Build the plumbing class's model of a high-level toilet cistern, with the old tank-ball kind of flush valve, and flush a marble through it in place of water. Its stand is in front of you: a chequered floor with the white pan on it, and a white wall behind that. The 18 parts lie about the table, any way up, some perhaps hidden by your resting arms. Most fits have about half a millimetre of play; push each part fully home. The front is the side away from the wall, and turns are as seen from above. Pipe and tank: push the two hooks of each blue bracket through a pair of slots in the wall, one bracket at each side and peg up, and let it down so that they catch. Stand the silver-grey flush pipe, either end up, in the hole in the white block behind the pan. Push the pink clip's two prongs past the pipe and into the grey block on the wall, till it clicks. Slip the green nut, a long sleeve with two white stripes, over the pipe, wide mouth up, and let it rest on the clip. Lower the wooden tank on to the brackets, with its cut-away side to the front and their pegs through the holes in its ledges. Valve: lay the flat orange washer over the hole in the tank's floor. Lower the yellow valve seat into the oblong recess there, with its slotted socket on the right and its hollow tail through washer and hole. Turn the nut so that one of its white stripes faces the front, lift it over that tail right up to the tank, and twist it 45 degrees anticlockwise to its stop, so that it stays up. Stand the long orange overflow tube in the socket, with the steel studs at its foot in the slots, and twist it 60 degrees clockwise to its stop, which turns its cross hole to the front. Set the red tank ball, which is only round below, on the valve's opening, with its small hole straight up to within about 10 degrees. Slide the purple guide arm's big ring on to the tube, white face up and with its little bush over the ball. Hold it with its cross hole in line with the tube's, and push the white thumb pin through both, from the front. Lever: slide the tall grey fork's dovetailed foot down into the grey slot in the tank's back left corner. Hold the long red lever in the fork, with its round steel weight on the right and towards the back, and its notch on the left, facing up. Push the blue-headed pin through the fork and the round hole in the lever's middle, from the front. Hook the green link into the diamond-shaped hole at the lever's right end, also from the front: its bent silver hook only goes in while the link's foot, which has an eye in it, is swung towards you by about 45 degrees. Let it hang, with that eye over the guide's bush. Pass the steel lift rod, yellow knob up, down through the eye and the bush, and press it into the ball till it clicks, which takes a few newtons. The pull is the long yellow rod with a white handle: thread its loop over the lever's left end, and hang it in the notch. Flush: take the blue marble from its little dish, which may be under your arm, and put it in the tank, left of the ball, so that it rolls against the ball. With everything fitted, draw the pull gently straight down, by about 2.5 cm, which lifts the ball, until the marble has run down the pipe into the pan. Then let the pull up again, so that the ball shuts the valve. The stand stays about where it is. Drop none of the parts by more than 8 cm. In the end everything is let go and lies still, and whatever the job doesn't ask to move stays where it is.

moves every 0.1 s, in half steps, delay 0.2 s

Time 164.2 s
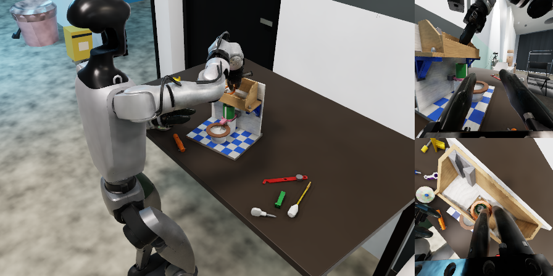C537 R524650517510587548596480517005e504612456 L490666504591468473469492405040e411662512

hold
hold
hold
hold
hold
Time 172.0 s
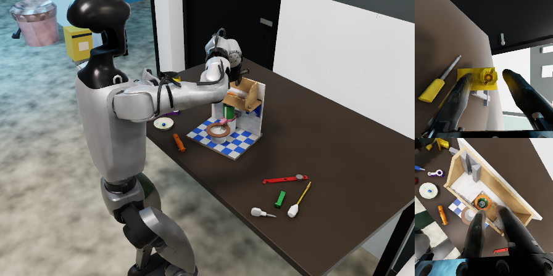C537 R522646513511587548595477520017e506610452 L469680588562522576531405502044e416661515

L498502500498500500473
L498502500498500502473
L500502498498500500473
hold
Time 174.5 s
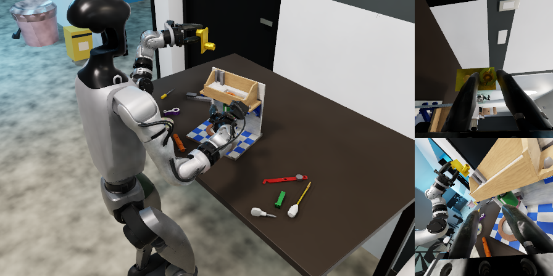C537 R513661500496506600583556500040e484655422 L499618562595500533501400496028e447649518

R500512510513522479500 L603450377501536518490e570434459
R492506510511514485500 L594456374505536522490
R488504507506506492500 L584466368513532529490
R486502503 L580470358518530533490
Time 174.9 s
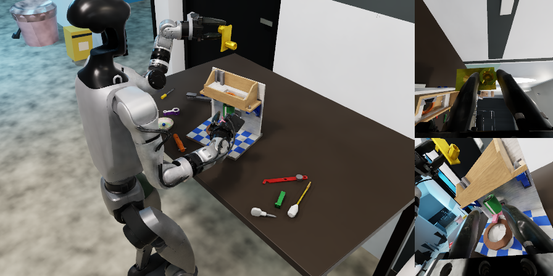C537 R517666501520494598587546485040e474661425 L518609543599507511507400499028e459639512

R488502501 L571484351526526539490
R486502501 L561496351534522545490
R486502501 L548522364548512552490
R486500503 L535540378561504557490
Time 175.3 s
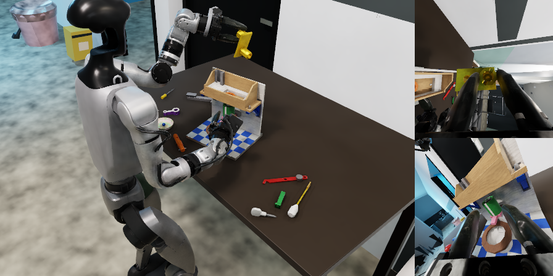C537 R517666501523492597588544483040e473661426 L531606519596528495527405486028e466629505

R490498502 L518558419569494557490
R494498500 L508566456572488553490
R496500500 L496576500574484551490
L489576525574484549490
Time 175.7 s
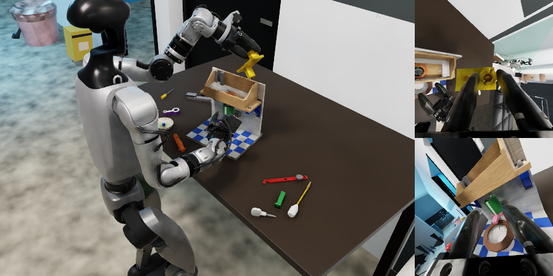C537 R516666502522492597588544484040e473661426 L536614499580559506555430456028e469620497

L478576549570486549490
L473574559566488549490
L473560559552492540490
L473552557542494534490
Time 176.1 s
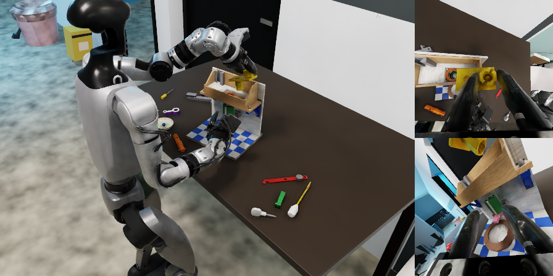C537 R516666502521492597588544484040e472661426 L533630504557573539576473440028e469618495

L484540535525498519490
L495532514514500507490
L502512500508502498490
L506490498506502494490
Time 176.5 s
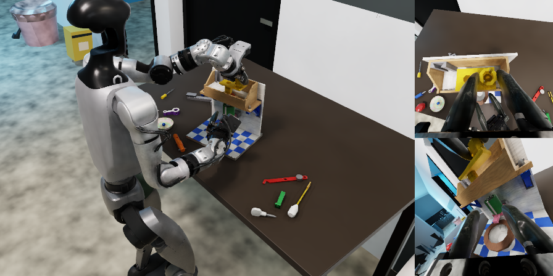C537 R516666502521492597588544484040e472661426 L528642512540574555580501440028e469621495

L506488498504502496490
L506488498
L506488498
L506488498
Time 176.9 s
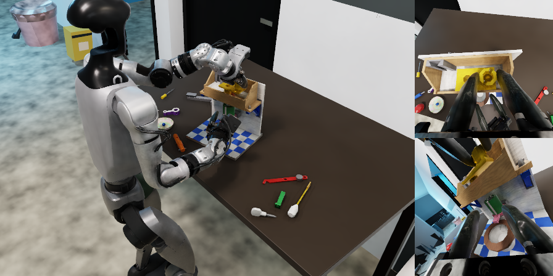C537 R516666502521492597588544484040e472661426 L528644513540573555580502440028e469624495

L504488500
L502490500
L502494498
L500496498
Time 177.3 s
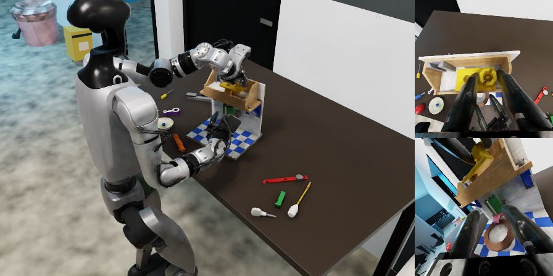C537 R516666502521492597588544484040e472661426 L529643512541572556580502440028e469623495

hold
hold
hold
hold
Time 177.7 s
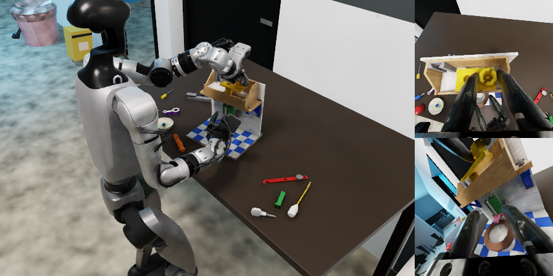C537 R516666502521492597588544484040e472661426 L529642512542571556580501440028e469623495

hold
L502506500
L504508498498500498490
L502508500
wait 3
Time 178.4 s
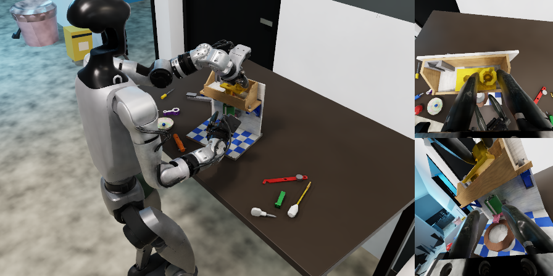C537 R516666502521492597588544484040e472661426 L529643512542572556579501439028e469624495

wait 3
L502502500
L502506500
L500510500
L500514500
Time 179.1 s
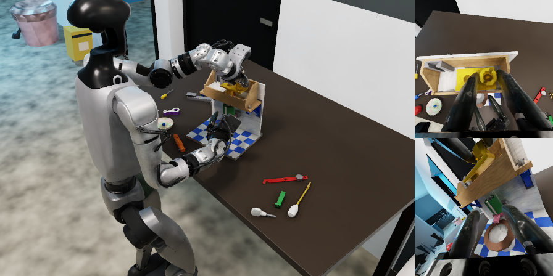C537 R516666502521492597588544484040e472661426 L529643512542571556580500440028e469624495

L500514500
L502512498
L502512498
L502514498
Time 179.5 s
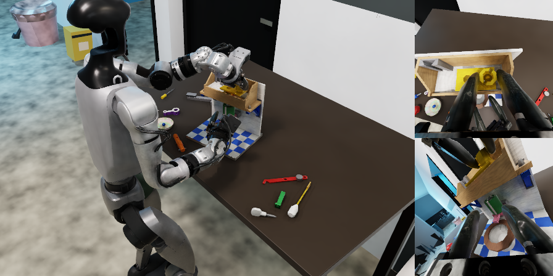C537 R516666502521492597588544484040e472661426 L529646512542572556580500440028e469626495

L500512498
L500510498
L502508498
L502504498e499508488
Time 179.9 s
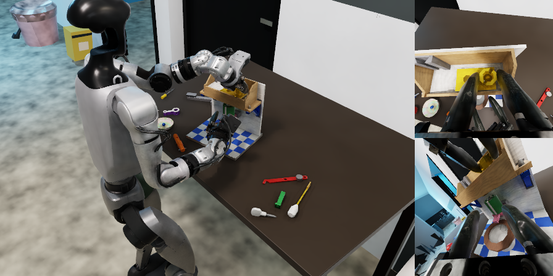C537 R516666502521492597588544484040e472661426 L529648512542572556580500440028e468627495

Le499506488
hold
hold
hold
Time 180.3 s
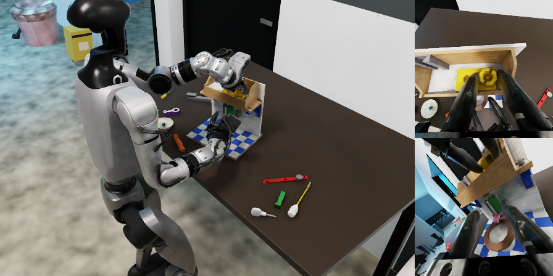C537 R516666502521492597588544484040e472661426 L529649512542571556580500440028e468628494

hold
L500502498
L500504498500502498490
L500508498
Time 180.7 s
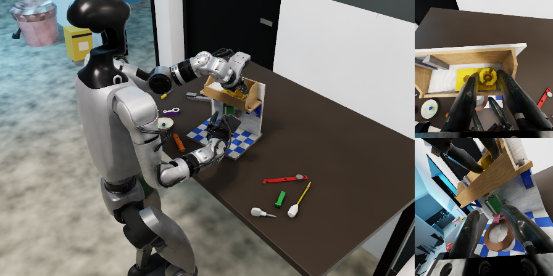C537 R516666502521492597588544484040e472661426 L529649512542571556580500440028e468628494

L500510500
L500510500
L500512498
L502506500
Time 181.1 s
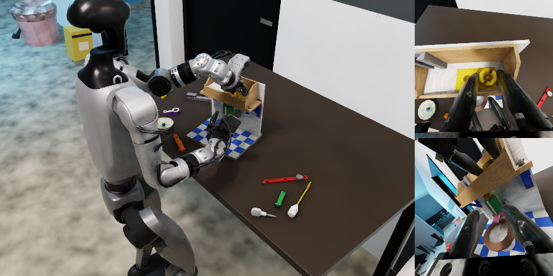C537 R516666502521492597588544484040e472661426 L529651512543571555579499439028e468630494

L500506500
L500506500
L500504500
L500504500
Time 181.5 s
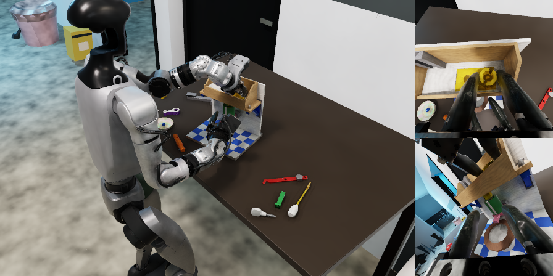C537 R516666502521492597588544484040e472661426 L529651512543571556579500439028e468631493

L500504500
L500504500
L500504500
L500504498
L500500500
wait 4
L500502502
L500504502
L500504502
L500506500
L500506500
L500508500
L500510500
L500512500
L500512500
L500512500
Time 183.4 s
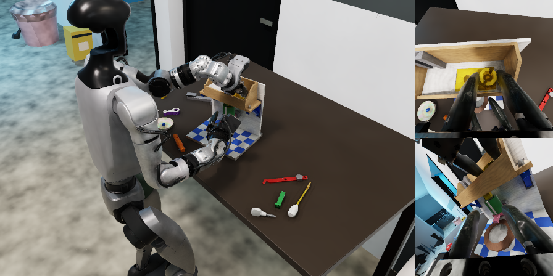C537 R516666502521492597588544484040e472661426 L529651512543570557579500439028e468631493

L500512500
L500512500
L498514500
L498514500
L498512500
L498512500
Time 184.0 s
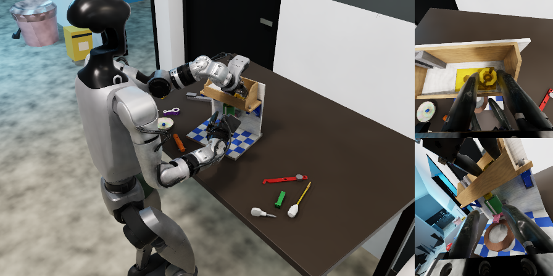C537 R516666502521492597588544484040e472661426 L530651512544570557579500439028e467631493

L498514500
R498522510492512496524 L498514500
R499542520486524493524 L498514500
R504544534481534489513 L498514500
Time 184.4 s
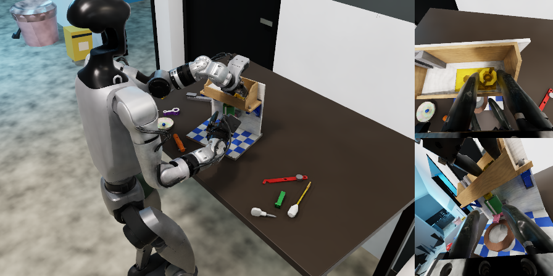C537 R516666502522493597588544483046e472662427 L530651512544570557579500439028e467631493

R508536540479536489500 L498514500
R507520528486524493500e489504525 L498514500e498506500
R505510526490520492500 L498514500
R501502518494510494500e502500510 L498514500e498506500
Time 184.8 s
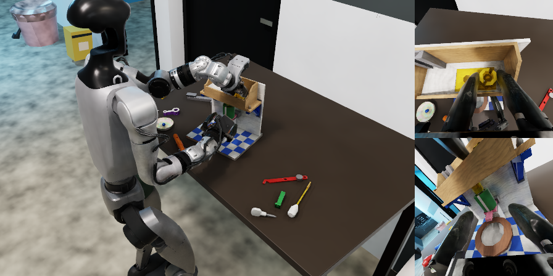C537 R517673507541501591584539462064e468663431 L530651512544570557579500439028e467631493

R500502510496506496500e508498500 L498514500e498506500
R499500518494508496500 L498514500
R501500516498508498500e506498510 L498514500e498506500
R499500512e508498504 L498514500e498506500
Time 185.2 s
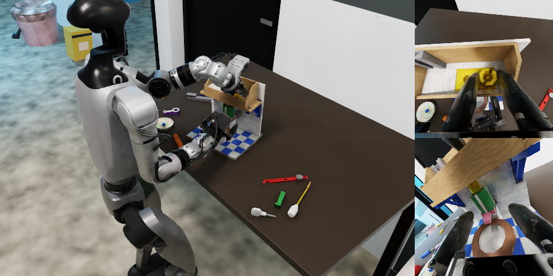C537 R518674509548504588582534454064e468663433 L530651512544570557579500439028e467631493

R499498516496508496500 L498514500
R501498514496510498500e506498510 L498514500e498506500
R503498520492514496500 L498514500
R497498518494508496500e507498514 L498514500e498506500
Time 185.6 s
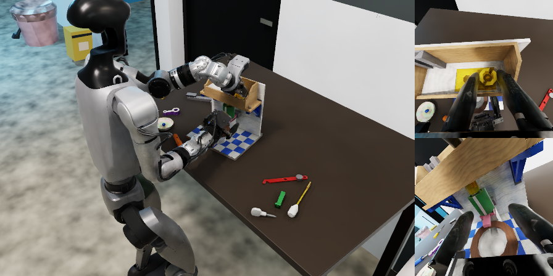C537 R519674510553505585579533448064e469663434 L530651512544570557579500439028e467631493

R498500510496506496500e508498506 L498514500e498506500
R497500514494508494500 L498514500
R499496512496508496500e506498510 L498514500e498506500
R498496510498504496500e510498506 L498514500e498506500
